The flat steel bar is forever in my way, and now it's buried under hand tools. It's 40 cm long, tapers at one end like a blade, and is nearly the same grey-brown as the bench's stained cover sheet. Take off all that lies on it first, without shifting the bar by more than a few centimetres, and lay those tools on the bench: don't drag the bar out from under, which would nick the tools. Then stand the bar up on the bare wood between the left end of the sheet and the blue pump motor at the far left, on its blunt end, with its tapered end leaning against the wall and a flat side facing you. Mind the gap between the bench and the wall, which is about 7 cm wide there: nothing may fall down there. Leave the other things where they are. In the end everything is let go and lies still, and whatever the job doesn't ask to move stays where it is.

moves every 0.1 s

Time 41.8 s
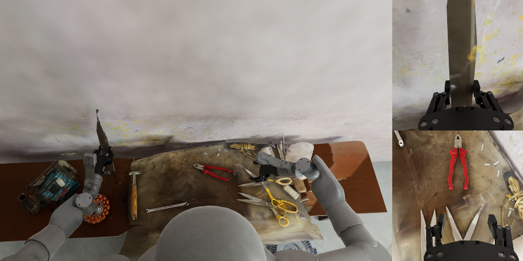C565 R557799337436574521530500595068e617722252 L394782360508525597599505490034e372711242

L491508504504496497490
L493506504503497497490
L492505505503496497490
L492507504503496497490
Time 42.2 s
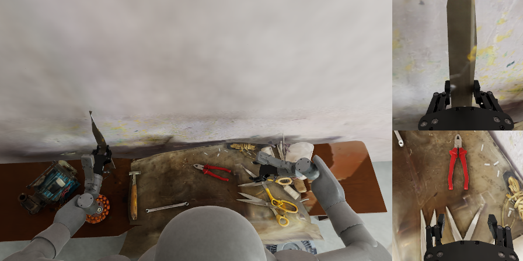C565 R557799337436574521530500595068e617722252 L391785362504519598600500496034e374716245

L493506503503496497490
L494505503502497498490
L495504503502498498490
L494503502502497498490
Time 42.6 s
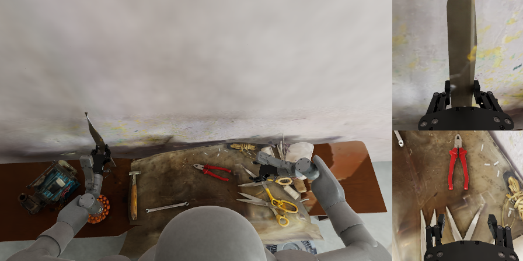C565 R557799337436574521530500595068e617722252 L388787363500516599600497500034e376719246

L494504502502497498490
L496503502502498499490
L497501501
hold
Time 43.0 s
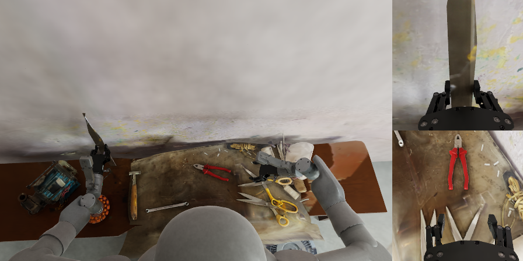C565 R557799337436574521530500595068e617722252 L387789364498514599600495503034e377721247

L498499499
hold
hold
hold
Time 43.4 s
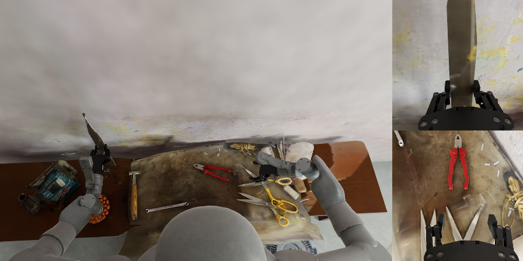C565 R557799337436574521530500595068e617722252 L387788364498514599600495503034e377722247

hold
L499504502499500500490
L499508504498500500490
L501509505
L502504504
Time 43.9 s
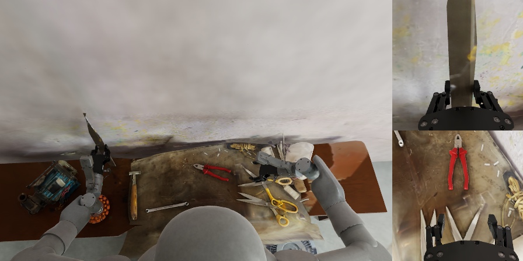C565 R557799337436574521530500595068e617722252 L386791365498516599600496503034e378723248

L501504504499500499490
L500504504
L501505505498500500490
L501505505
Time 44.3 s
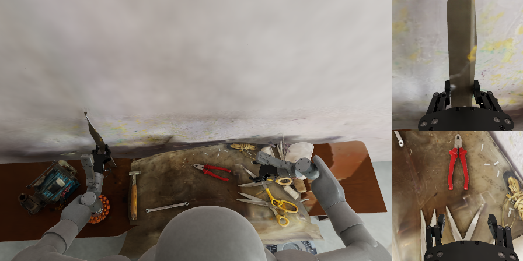C565 R557799337436574521530500595068e617722252 L386793366498518598600496503034e379724249

L501504504
L501503502
L502503500
L502502500
